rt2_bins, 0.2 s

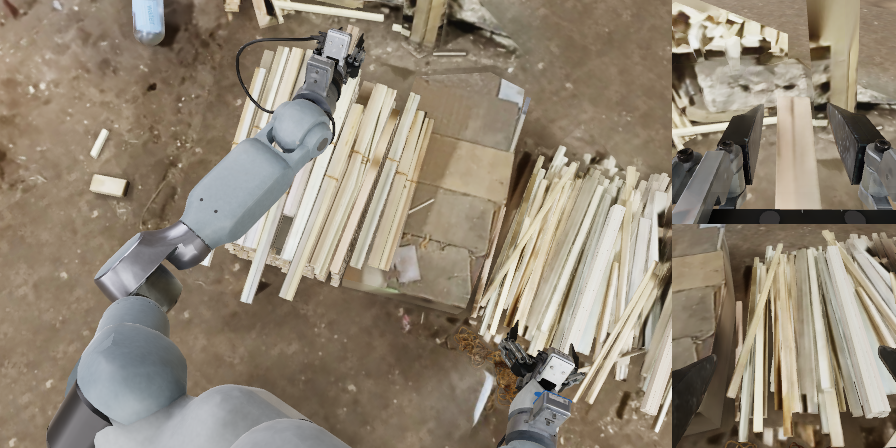R 431 -214 241, 83 12 -55, 15 -99 0, 101. L 721 392 319, 90 23 -37, 25 -97 -1, 42. Camera 125 41 1330, 24 16 -96, 55 -84 0

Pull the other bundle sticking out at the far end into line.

0 128 128 128 128 128 128 0 129 128 125 128 129 129 177
